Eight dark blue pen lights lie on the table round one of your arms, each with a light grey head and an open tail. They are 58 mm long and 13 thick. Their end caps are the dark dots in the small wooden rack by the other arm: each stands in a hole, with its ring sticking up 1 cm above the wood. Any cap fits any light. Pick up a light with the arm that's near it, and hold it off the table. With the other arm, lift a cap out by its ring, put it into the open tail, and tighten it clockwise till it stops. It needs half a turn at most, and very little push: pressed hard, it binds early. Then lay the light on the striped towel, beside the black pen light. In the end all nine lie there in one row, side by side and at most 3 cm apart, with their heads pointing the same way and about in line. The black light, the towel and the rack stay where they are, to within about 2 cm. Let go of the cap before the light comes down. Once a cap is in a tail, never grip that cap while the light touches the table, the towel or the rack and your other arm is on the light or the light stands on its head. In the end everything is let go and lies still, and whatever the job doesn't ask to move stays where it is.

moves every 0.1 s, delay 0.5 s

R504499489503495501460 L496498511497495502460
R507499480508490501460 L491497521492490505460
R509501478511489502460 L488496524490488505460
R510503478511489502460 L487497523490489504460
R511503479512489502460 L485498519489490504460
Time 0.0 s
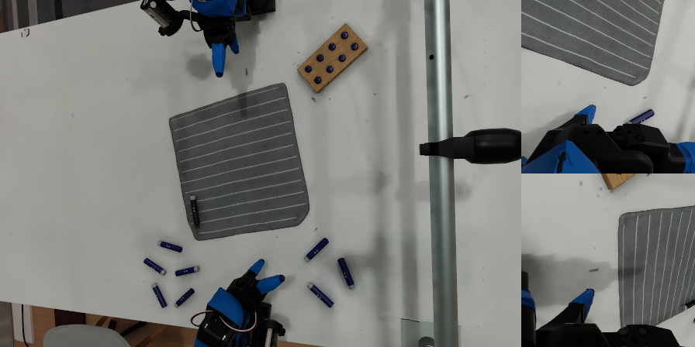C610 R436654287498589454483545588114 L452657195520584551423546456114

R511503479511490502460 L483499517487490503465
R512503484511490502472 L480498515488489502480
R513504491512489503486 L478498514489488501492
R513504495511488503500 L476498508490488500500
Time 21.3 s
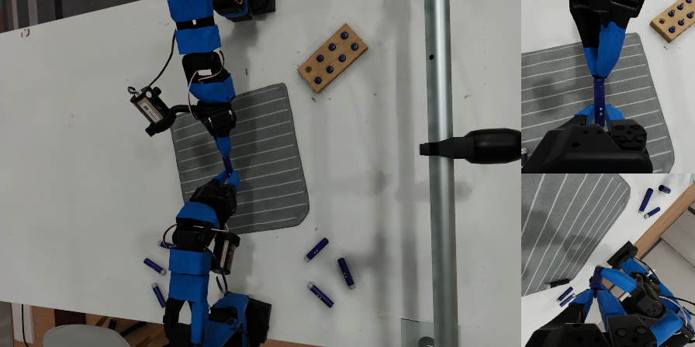C610 R439638242502552415435565539005 L440646236500584554400502496011

R496500499499511484497
R496500498499511483497
R497500499499511483497
R497501499500511483497
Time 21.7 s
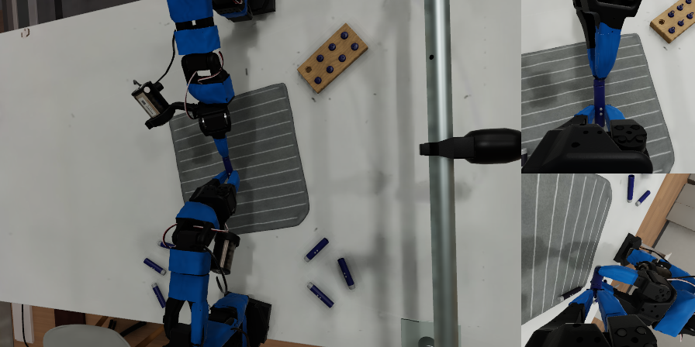C610 R439638241502552415460579547005 L440646236500584554400502496011

R496501499500511483497
R496501499499511483497
R496501499499511484497
R496501500500511484497
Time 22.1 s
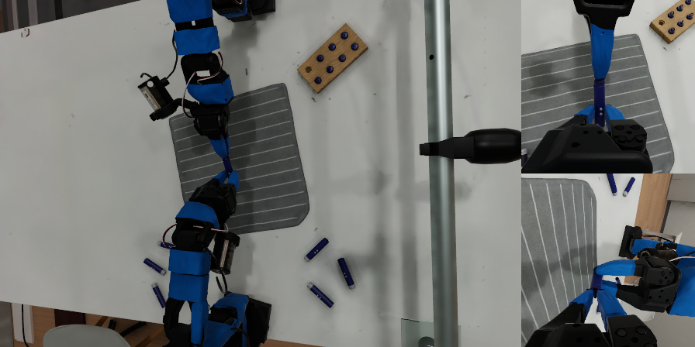C610 R438637241501552415489585551005 L440646236500584554400502496011

R496502500500511483497
R497502500499511483497
R497501500499511483497
R496502500499511483497
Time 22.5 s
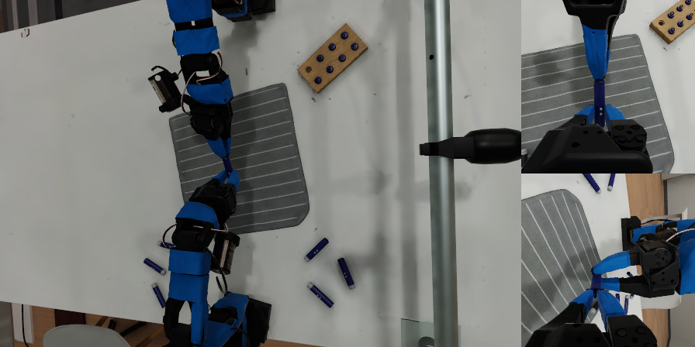C610 R437637241501552415515585551005 L440646236500584554400502496011

R497503501499511483497
R497503501500511483497
R496503500499511483497
R497503501499511483497
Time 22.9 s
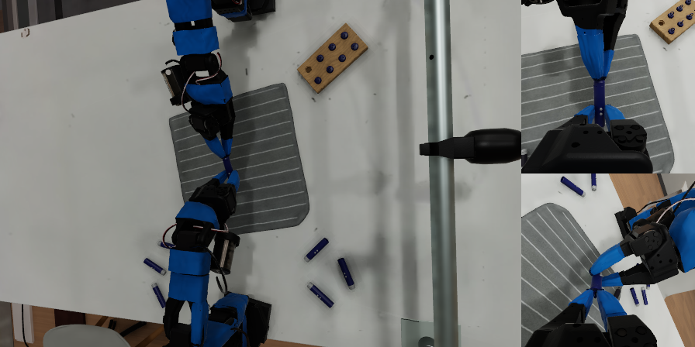C610 R436638241500552415546576546005 L440646236500584554400502496011

R497503501499511483497
R500500500500500500497
R500500500500500500497
R499502501500503495497
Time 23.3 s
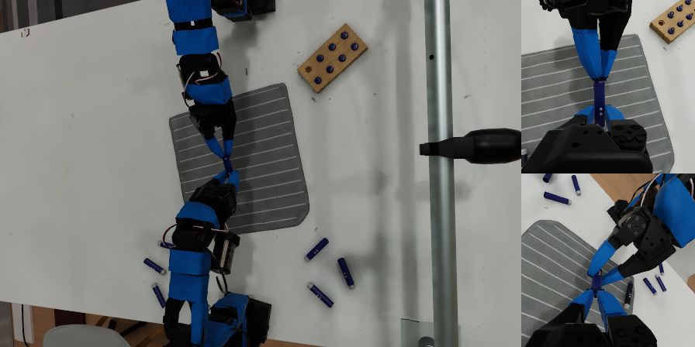C610 R435638241500552415570561537005 L440646236500584554400502497011

R499503500501502497497
R499503500
R499502500
R499503501500505492497
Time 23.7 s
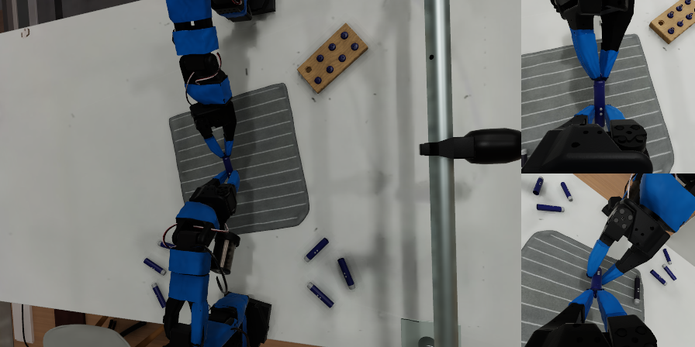C610 R435638241500552415580551531005 L440646236500584554400502497011

R498503501499510485497
R498503501500510484497
R498503501499510484497
R499503501499511484497
R499502501499510484497
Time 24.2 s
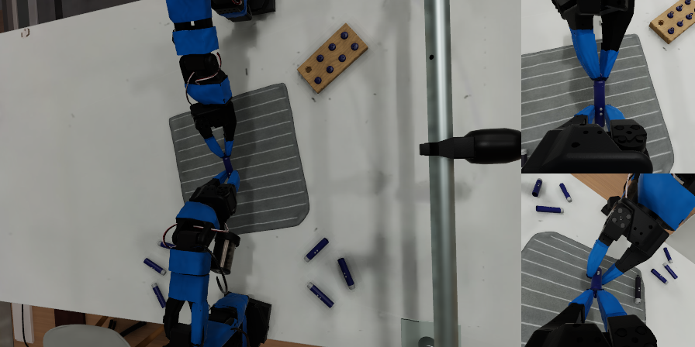C610 R434638241500552415583548529005 L440646236500584554400502497011

R499502501499510484497
R499503501499511483497
R499503501499511483497
R499503501499510484497
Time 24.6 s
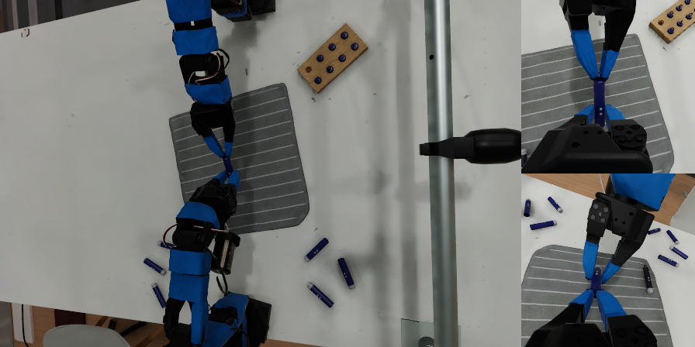C610 R434639242499553415595527516004 L440646236500584554400502497011

R499501501499506491514
R499500502499502497511
R499495511503497505507 L494506492497495499490
R500489520506493511500 L488512483494490497490
